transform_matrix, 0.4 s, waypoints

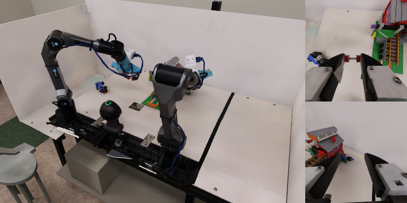R 404 -221 339, 91 25 -33, 35 -89 28, 70. L 313 113 277, 55 13 -83, 14 -99 -6, 42. Camera -543 -509 840, 71 40 -57, 49 -87 0
right matrix: 0.229 0.348 0.909 0.404 0.370 -0.895 0.250 -0.221 0.900 0.279 -0.334 0.339; gripper: 0.070
left matrix: 0.825 0.142 0.547 0.313 0.086 -0.988 0.126 0.113 0.558 -0.057 -0.828 0.277; gripper: 0.042

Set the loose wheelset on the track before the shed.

right matrix: 0.228 0.349 0.909 0.403 0.369 -0.895 0.251 -0.221 0.901 0.278 -0.333 0.339
left matrix: 0.721 0.006 0.693 0.344 -0.008 -1.000 0.017 -0.018 0.693 -0.018 -0.721 0.277; gripper: 0.000
